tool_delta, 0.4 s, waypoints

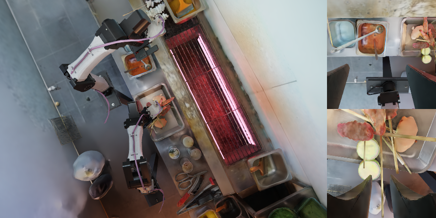R -92 1227 -1, 38 90 19, 62 -9 -78, 27. L -91 914 312, 41 89 19, 42 1 -91, 87. Camera 1364, 0 100 5, 100 0 0

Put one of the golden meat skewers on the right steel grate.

R481501535499498498499
